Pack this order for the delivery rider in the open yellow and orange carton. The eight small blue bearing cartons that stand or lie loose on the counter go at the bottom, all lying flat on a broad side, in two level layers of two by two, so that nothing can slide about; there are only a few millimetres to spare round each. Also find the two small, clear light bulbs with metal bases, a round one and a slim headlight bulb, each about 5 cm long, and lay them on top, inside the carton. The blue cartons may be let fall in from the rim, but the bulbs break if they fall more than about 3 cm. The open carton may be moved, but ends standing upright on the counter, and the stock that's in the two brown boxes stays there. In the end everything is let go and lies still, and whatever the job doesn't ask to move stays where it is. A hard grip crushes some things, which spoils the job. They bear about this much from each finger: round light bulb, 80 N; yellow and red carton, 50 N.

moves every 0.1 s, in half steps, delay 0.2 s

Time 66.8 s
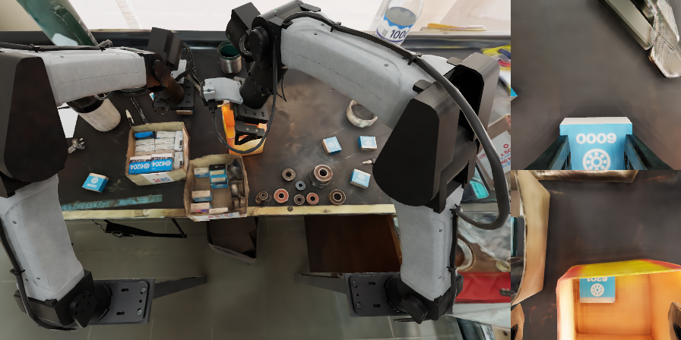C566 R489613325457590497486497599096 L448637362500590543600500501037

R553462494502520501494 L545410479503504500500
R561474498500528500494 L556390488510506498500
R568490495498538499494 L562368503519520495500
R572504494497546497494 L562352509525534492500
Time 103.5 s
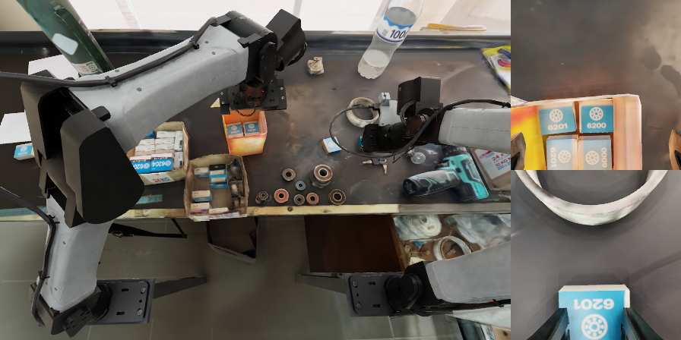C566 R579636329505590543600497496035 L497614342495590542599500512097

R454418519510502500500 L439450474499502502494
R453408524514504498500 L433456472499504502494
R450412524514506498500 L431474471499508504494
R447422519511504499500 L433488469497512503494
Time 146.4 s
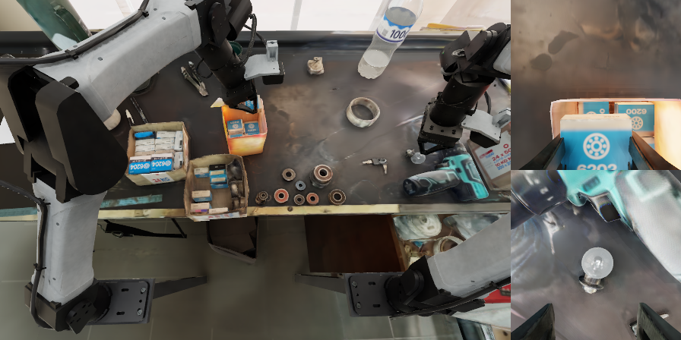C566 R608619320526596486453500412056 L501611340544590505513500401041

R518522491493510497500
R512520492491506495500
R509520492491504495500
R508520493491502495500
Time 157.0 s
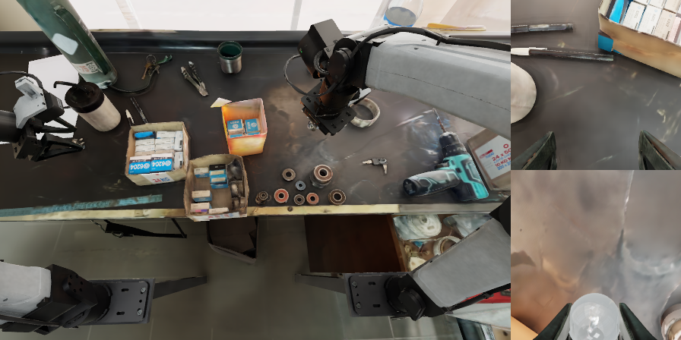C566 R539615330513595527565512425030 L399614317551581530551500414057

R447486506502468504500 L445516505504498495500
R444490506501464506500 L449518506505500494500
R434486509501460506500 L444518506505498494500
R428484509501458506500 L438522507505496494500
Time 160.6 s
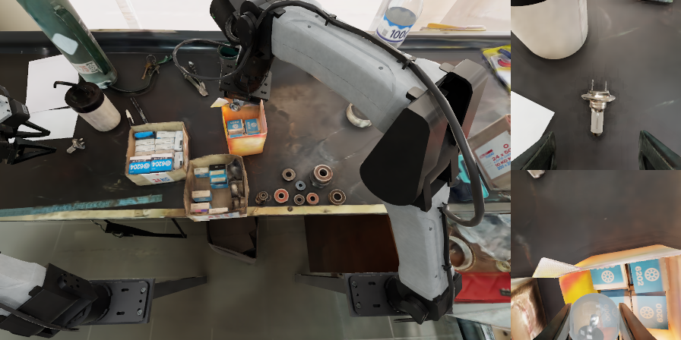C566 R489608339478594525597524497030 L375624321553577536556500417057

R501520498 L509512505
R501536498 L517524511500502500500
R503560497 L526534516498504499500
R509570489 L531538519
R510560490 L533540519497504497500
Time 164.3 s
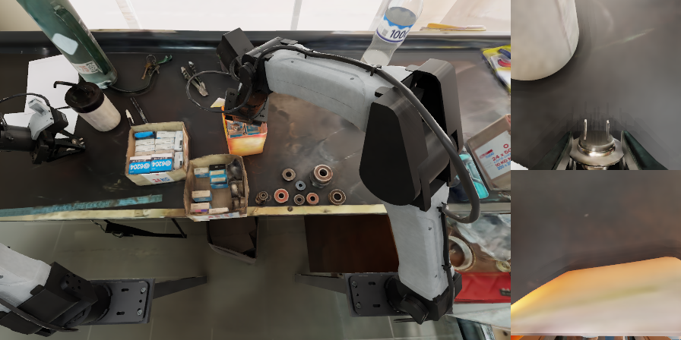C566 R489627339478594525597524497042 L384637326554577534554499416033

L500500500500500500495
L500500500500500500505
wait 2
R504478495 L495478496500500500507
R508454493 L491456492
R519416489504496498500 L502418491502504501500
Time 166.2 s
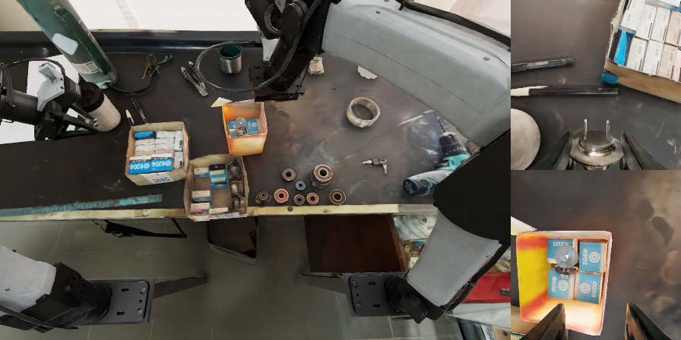C566 R506600334483593532597510521041 L409614326559578522542494409033

R560446499522486495500 L548464498501504508500
R562458496522486495500 L555468495498506509500
R576466492521486493500 L572468496497508510500
R557462497518490497500 L551468497501506508500
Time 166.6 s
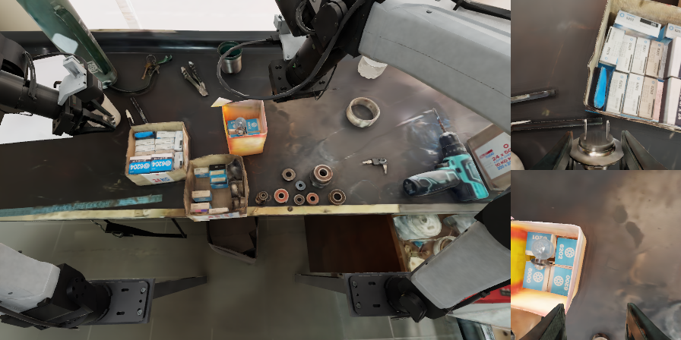C566 R515597334483591538596506529041 L419612326559579517537492407033

R545462495517490498500 L547466499501504508500
R541470494517490498500 L550466502502504510500
R550476492514490498500 L569466504502508510500
R538472494511492499500 L548464508505506509500
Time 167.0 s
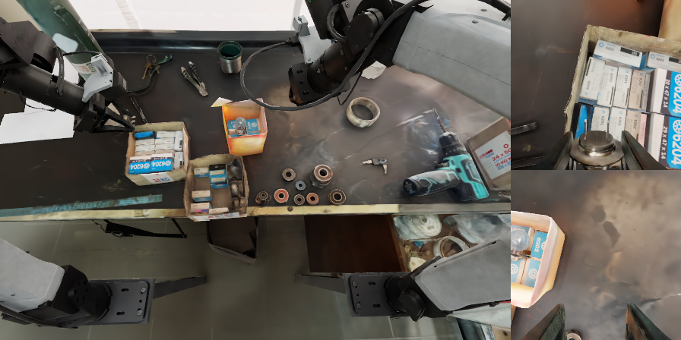C566 R525596334483589543594501534041 L432612325559580509531488406033

R527468496510494500500 L544462512508504509500
R518470494510494503500 L550460517508506509500
R521472493510496503500 L567462518507508511500
R517472495510498503500 L549466519508506509500
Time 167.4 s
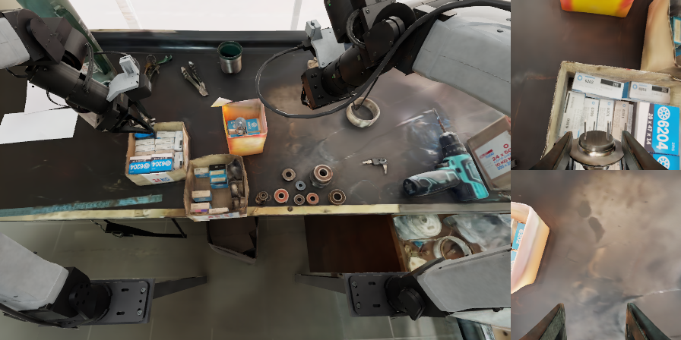C566 R531596333484588545593497538041 L443611324558582502525485404033

R510470498507498503500 L546478516504504508500
R505470497507500503500 L552486516501504508500
R504470498507500503500 L567488518500508510500
R504470498507500503500 L548488513501506508500
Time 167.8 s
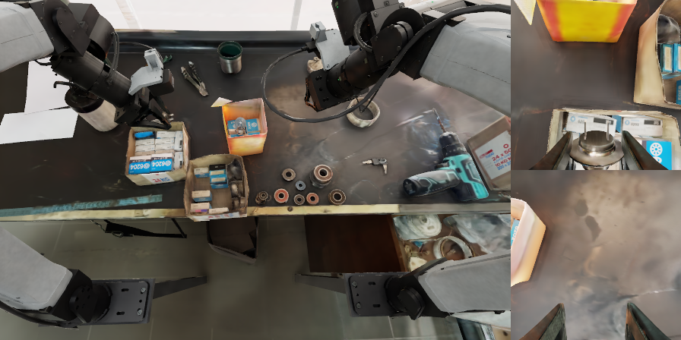C566 R533596333484587546592497539041 L454608325556583500520486403033

R504470498507500503500 L547488515502504507500
R504474498505502504500 L554488515501504508500
R504486498 L570488518501506508500
R501494498 L551488513501504506500
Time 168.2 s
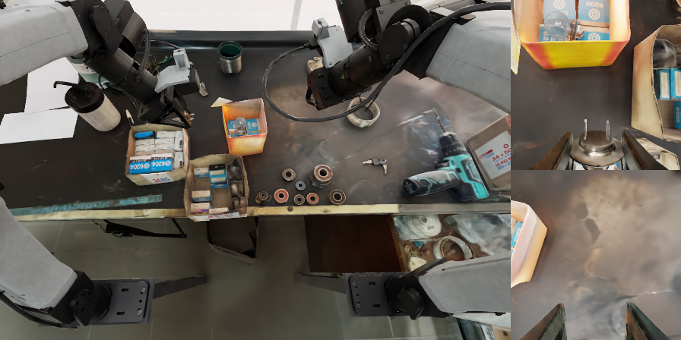C566 R533594333483586548592497539041 L465609326555584495514485402033

L548490513501504506500
L553488517502504507500
L569490519502506507500
L551490513502504507500
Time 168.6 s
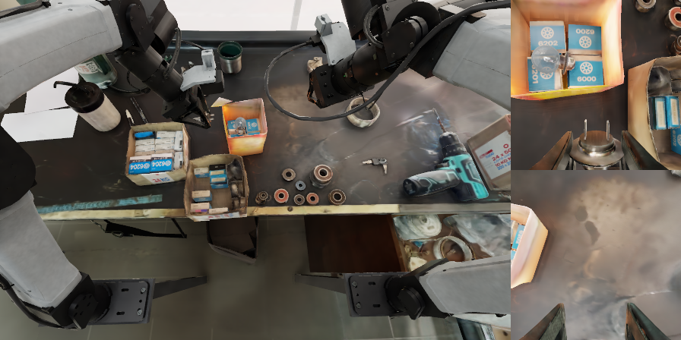C566 R533593333482586549592497539041 L476609327553584490510482402033

L550492514502502507500
L547490518502502507500
R499496502 L551492520505502507500
R499496502 L538492513503502505500
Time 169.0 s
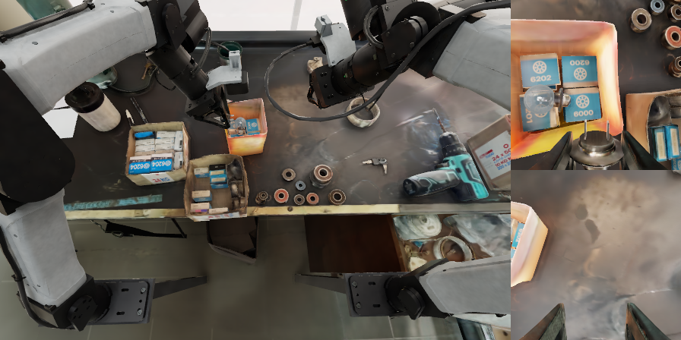C566 R533593332482586548592497539041 L486610326551585486505480402033

R499496502 L530490511505502504500
R499498502 L523488516506500505500
R499496502 L523488516506500505500
R499496502 L521490512506500505500
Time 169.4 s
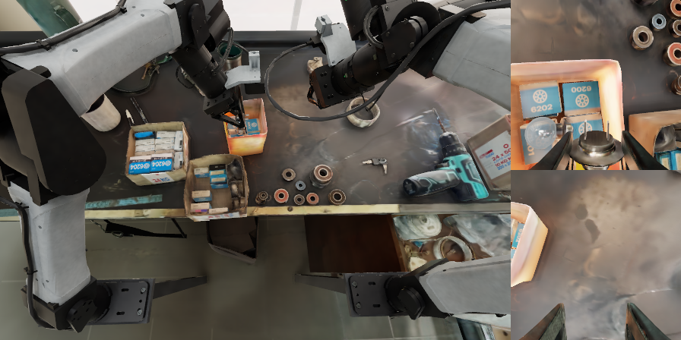C566 R533593332483586548592497539041 L495611327550585484503480402033

R499496502 L517490511505500504500
R499496502 L508490512505500504500
R499498502 L507488513507500503500
R499496502 L508490512507500503500
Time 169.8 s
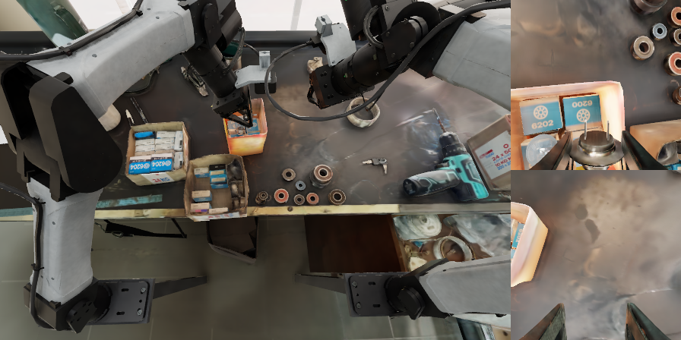C566 R533593332483586548592497539041 L499611328549585483502479402033

L512488510505500504500
L511490509505500504500
L504490511506500502500
L498490509507500503500
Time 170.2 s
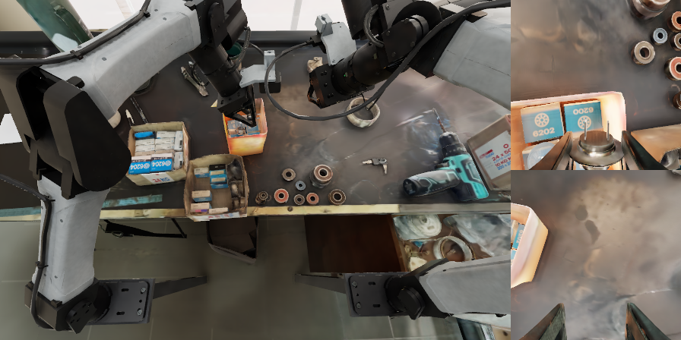C566 R533593332482586548592497539041 L501611328549585483502479402033

L497486510507498503500
L495486509506498502500
L495486509506500502500
L495488509506500502500
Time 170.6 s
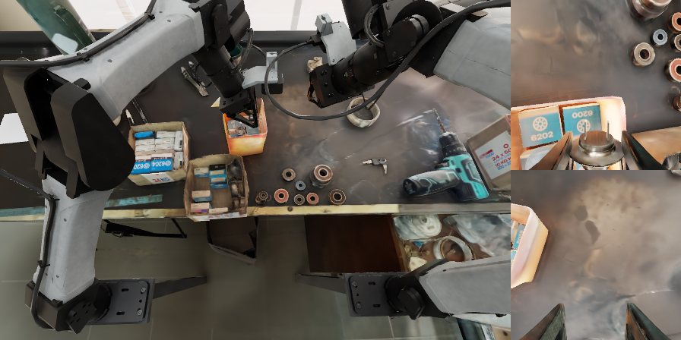C566 R533593333482586548592497538041 L502612328549586482501479402033

L497492507
L497500503
hold
hold
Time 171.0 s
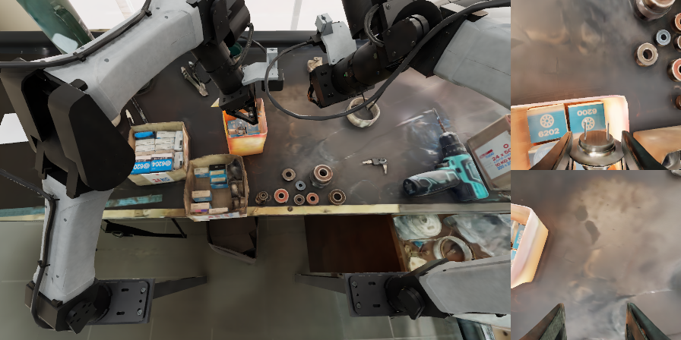C566 R533593333482586548592497538041 L502610329548586484502481402033

hold
L500514500499500504500
L498530499500500510500
L498550499497500516500
L498560499497500520500
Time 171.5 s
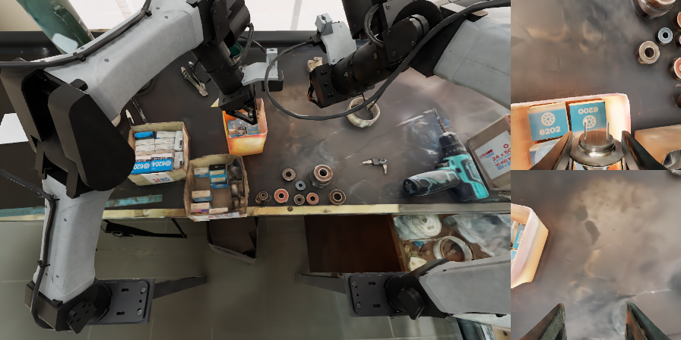C566 R533593333482586548592497538041 L502611330547587485502482402033

L500562500495500522500
L499550502497500516500
L499534504501498508500
L499526502
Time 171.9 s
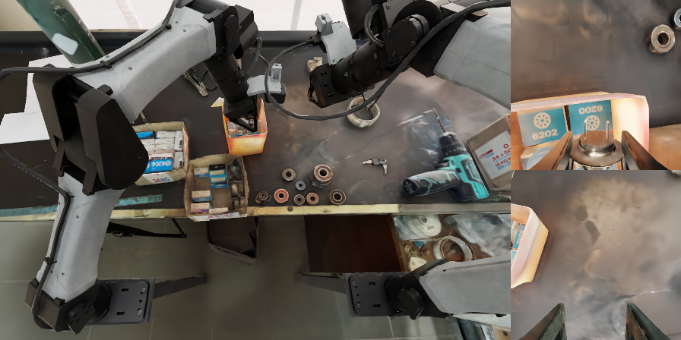C566 R533593333482586548592497538041 L502619329538591483503480402033

L498528499
L495526493496500505500
L498522493
L499524494
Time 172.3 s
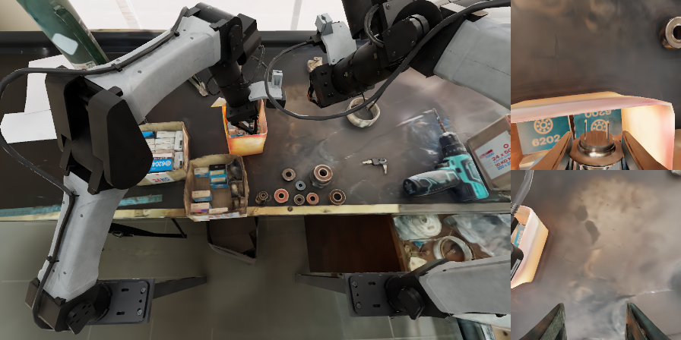C566 R533593333482586548592497538041 L502623330536592484504481402033

L499528494
L498524493
L498520490
L499518492
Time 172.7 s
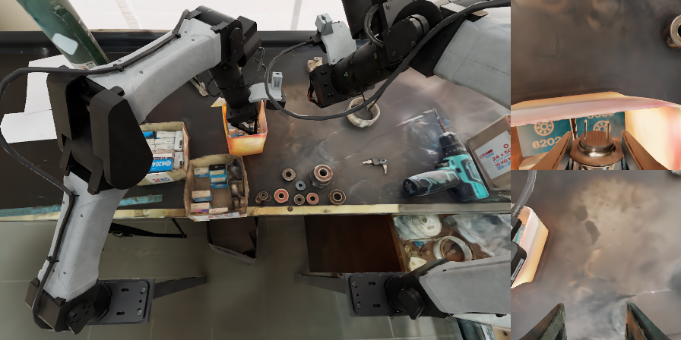C566 R533593333482586548592497538041 L502624330536592484504482402033

L499518492
L498516493
L498516493
L499512494
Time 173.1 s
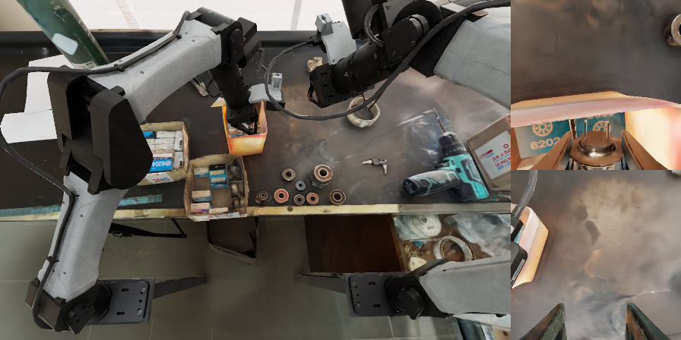C566 R533593333482586548592497538041 L501625330536592484504481402033

L501506496
L501504498
hold
hold
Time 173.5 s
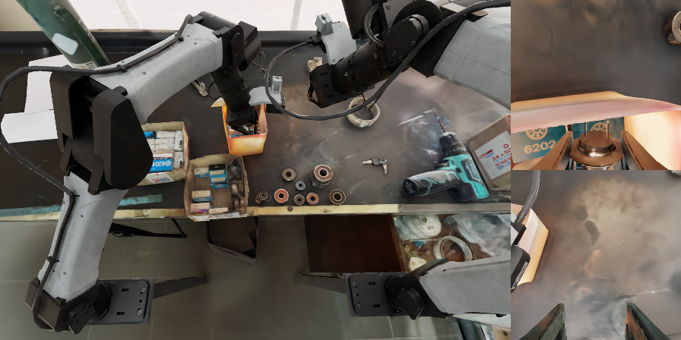C566 R533593333482586548592497538041 L501626329535592483503480402033

hold
L500502500500498500514
L500502500500498500509
L498500499
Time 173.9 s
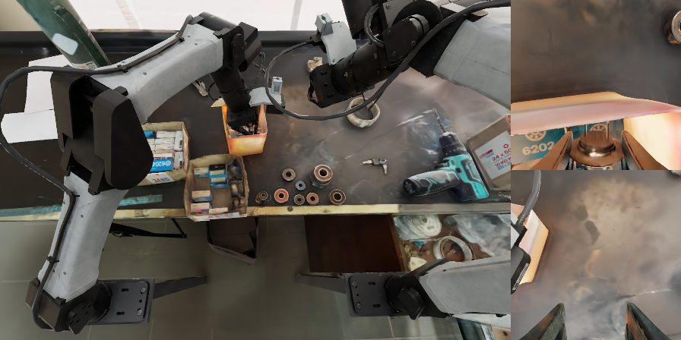C566 R533593333482586548592497538041 L501627329535592483503480402035

L499496502
L499494502
L499494502
L499494502
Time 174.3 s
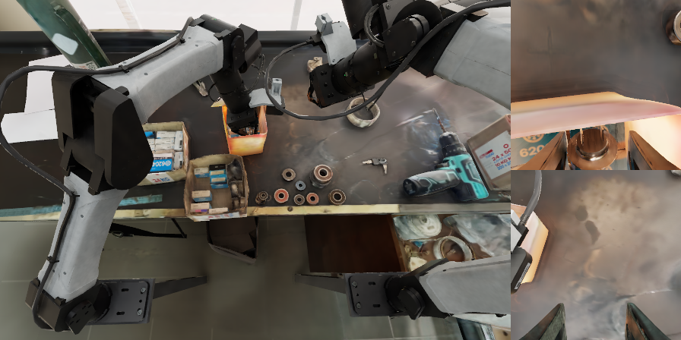C566 R533593333482586548592497538041 L501627329535592482504480402042

L499494502
L499494502
L500494503
L499494502
L500494503
L500494503
L500492503
L500494503
L500494503
L502494501
L502494501
L502494501
L502494501
L492474504503498500500
L484454507506494499500
L474426510514482498500
L464402512521470496500
L456400511522460498500
L451416510520456501500
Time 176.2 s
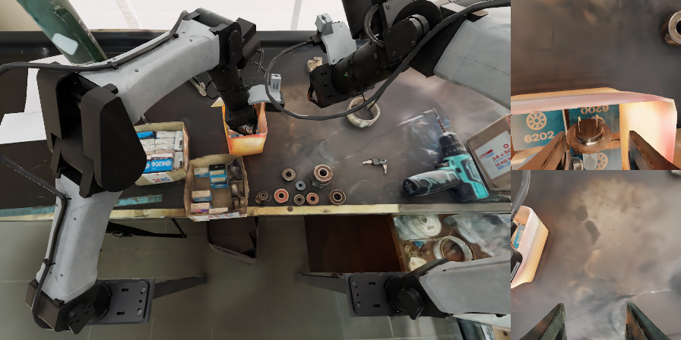C566 R533593333482586548592497538041 L500622329536592487508484402042

L452442505513460503500
L456462503508464506500
L462476503503470505500
L468482505503476505500
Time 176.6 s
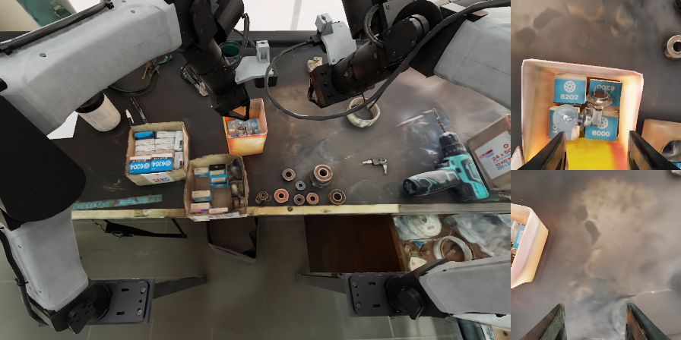C566 R533593333482586548592497538041 L495605331539592507525497403042

L475492506502484504500
L482500506500490503500
L485506506499494502500
L486508504
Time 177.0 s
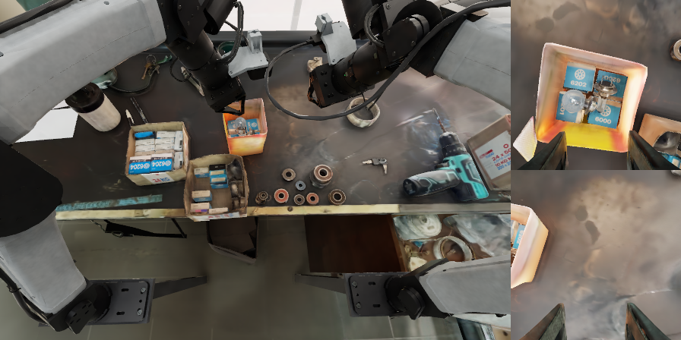C566 R533593333482586548592497538041 L492601331537592513534500406042

L486508504
L488508503
L490506502
L496502502
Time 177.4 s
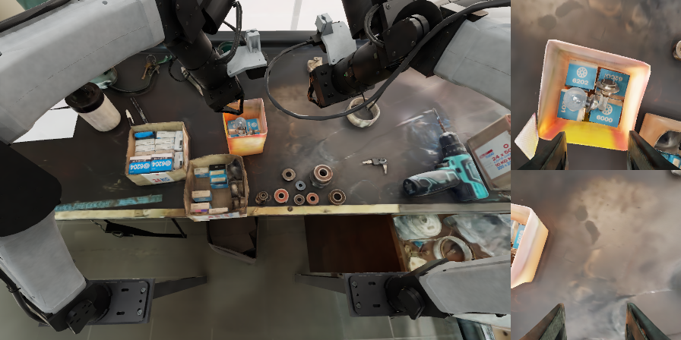C566 R533593333482586548592497538041 L491601332537592514536500407042

hold
hold
hold
hold
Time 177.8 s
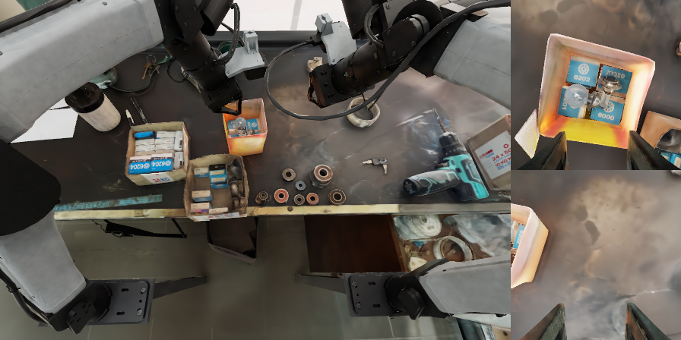C566 R533593333482586548592497538041 L490602332536592514537499407042

hold
hold
hold
hold
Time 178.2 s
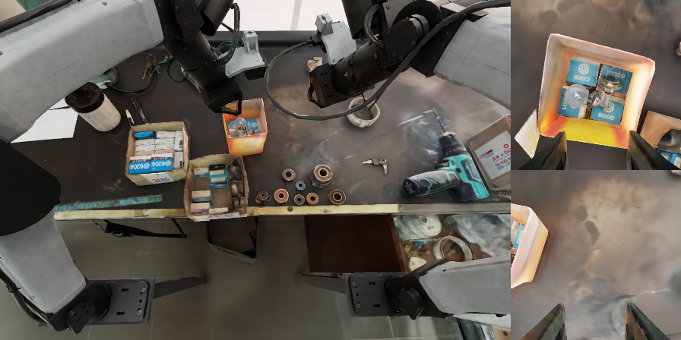C566 R533593333482586548592497538041 L490602332536592514537499407042

hold
hold
hold
hold
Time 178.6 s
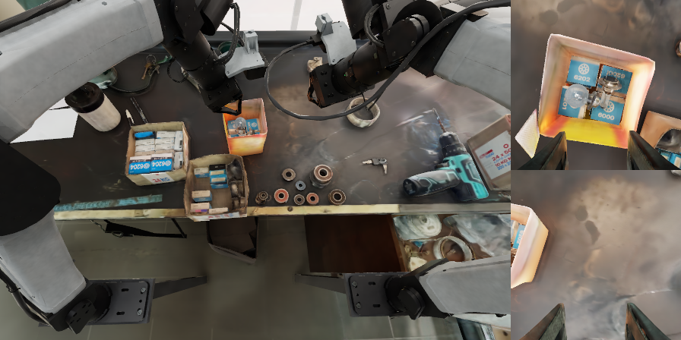C566 R533593333482586548592497538041 L490602332536592514537499407042

hold
hold
hold
hold
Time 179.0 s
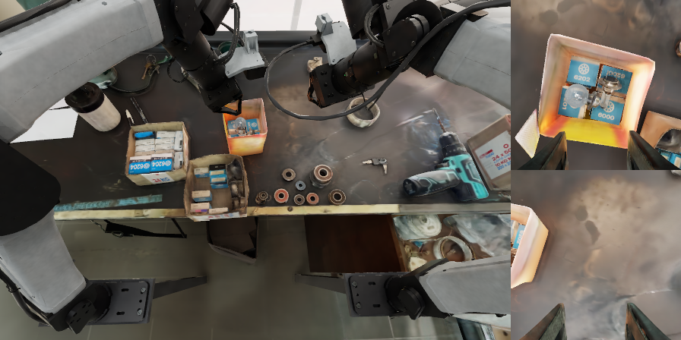C566 R533593333482586548592497538041 L490602332536592514537499407042

done
